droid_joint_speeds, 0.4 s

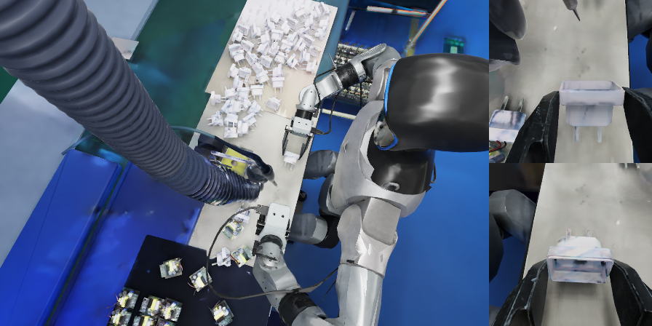R joints -4 -57 39 -14 20 -8 47, 140 -61 33, -1 86 -51, 100 1 -2, 43. L joints -19 101 -58 -27 -40 -14 -35, 145 124 67, 3 -74 -67, -100 -6 2, 43. Camera 194 236 758, 10 -30 -95, -95 -30 0

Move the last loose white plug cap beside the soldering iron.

[0.37, -0.27, -0.28, 0.27, 0.25, -0.46, 0.02, 1.00, -0.01, -0.46, -0.07, -0.01, 0.27, 0.21, 0.13, 1.00]
